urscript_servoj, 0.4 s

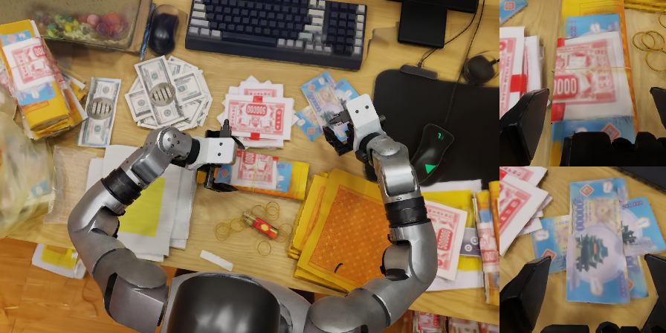R joints -51 -48 30 15 47 51 20, 389 -139 56, 55 42 -72, 60 -80 -1, 73. L joints -39 51 -34 -5 -21 27 -63, 258 51 43, -1 -75 -67, -100 -2 3, 80. Camera 80 -8 944, 20 4 -98, 19 -98 0
servoj([-0.8917, -0.8314, 0.5236, 0.2663, 0.8219, 0.8835, 0.3462]) # right
rq_move(25) # right
servoj([-0.6786, 0.8834, -0.5929, -0.0804, -0.3739, 0.4643, -1.0931]) # left
rq_move(3) # left

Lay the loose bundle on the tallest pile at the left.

rq_move(24) # right
servoj([-0.6429, 0.8037, -0.6519, 0.0420, -0.3014, 0.3544, -1.0463]) # left
rq_move(0) # left
